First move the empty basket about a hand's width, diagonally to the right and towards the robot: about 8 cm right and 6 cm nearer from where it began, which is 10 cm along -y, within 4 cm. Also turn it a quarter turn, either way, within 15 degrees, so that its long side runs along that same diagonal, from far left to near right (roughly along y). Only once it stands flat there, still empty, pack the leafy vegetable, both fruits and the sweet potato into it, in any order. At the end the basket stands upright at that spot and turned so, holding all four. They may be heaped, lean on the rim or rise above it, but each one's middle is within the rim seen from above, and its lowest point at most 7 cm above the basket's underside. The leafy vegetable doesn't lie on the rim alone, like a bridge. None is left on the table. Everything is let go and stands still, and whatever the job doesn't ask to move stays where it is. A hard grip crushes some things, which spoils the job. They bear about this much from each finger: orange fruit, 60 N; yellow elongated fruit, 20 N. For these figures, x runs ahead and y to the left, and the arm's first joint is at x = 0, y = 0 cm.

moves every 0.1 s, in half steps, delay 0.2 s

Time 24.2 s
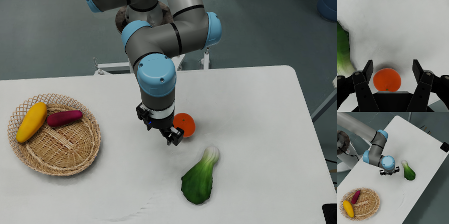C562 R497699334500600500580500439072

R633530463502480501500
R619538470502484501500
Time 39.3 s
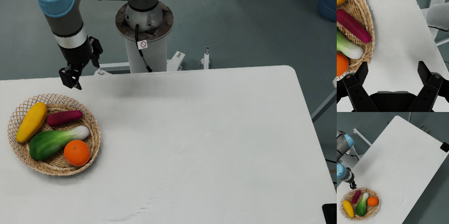C562 R439687376500600500451500413087

hold
hold
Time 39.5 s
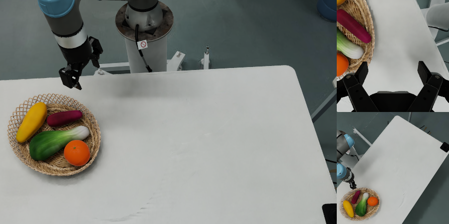C562 R439687376500600500451500413087

done
